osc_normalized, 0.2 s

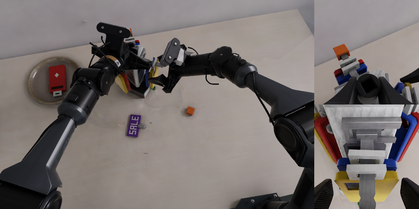R 488 -69 134, 42 68 -60, 85 -52 0, 76. L 527 1 213, 71 -43 -55, -52 -85 0, 24. Camera 116 11 764, 37 -8 -92, -21 -98 0

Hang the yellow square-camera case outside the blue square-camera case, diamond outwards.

[-0.012, -0.033, 0.063, 0.000, 0.000, 0.000, -0.54, 0.000, 0.000, 0.000, 0.000, 0.000, 0.000, 1.00]
